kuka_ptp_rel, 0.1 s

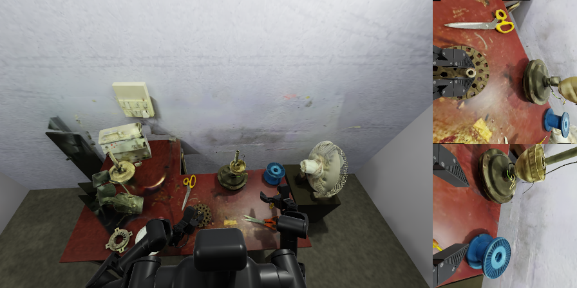R joints 5 -14 -22 -138 11 73 49, 478 -348 121, 78 21 -59, 26 -97 0, 108. L joints 1 47 -20 -147 70 62 41, 354 78 73, 62 -35 -70, -54 -84 -6, 17. Camera -41 23 1160, 66 -4 -75, -4 -100 3

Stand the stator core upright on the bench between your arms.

L: PTP_REL {A1 0.06, A2 0.06, A3 -0.01, A4 -0.04, A5 -0.14, A6 -0.17, A7 -0.05}
L: GRIP(0.0)
